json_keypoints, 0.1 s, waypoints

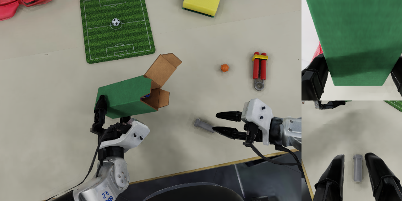R 235 -155 84, 43 78 -45, 86 -51 -4, 28. L 327 70 68, 97 -15 -17, -23 -57 -79, 64. Camera 103 28 672, 34 -7 -94, -20 -98 0
{"right": {"points": [182.7, -248.6, 138.2, 214.3, -143.1, 84.9, 255.4, -167.2, 82.8]}, "left": {"points": [210.3, 88.3, 88.4, 317.7, 46.3, 34.8, 336.7, 94.4, 101.0]}}

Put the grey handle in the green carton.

{"right": {"points": [174.4, -259.6, 125.2, 208.2, -155.9, 69.8, 248.8, -181.1, 68.2]}, "left": {"points": [210.5, 87.7, 88.2, 322.9, 58.2, 51.3, 332.3, 83.0, 85.0]}}
